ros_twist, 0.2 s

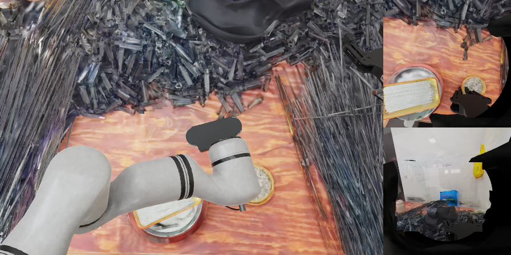R 516 -314 250, 92 27 -29, 28 -96 -2, 62. L 269 -96 25, 3 -11 -99, 26 -96 12, 15. Camera 159 -5 908, 27 1 -96, 2 -100 0

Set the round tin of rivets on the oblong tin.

right_twist: {linear: {x: 0.000, y: 0.000, z: 0.000}, angular: {x: 0.00, y: 0.00, z: 0.00}}
right_gripper: {position: 0.062}
left_twist: {linear: {x: 0.005, y: -0.004, z: -0.023}, angular: {x: 0.00, y: 0.00, z: 0.00}}
left_gripper: {position: 0.016}
